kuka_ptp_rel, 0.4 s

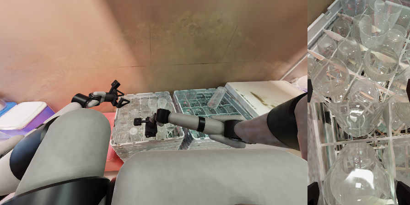R joints -27 18 -69 -104 -12 61 -43, 380 97 816, -1 34 -94, 100 1 0, 73. L joints 0 64 -1 -112 37 17 -48, 546 244 966, 47 -71 -53, -83 -56 1, 89. Torso joints 688. Base. Camera 64 61 1410, 70 -1 -71, -2 -100 0

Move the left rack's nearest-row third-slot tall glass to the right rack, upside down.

R: PTP_REL {A1 0.87, A2 -0.87, A3 -0.06, A4 2.00, A5 -0.52, A6 -1.30, A7 0.37}
R: GRIP(32.5)
L: GRIP(90.0)
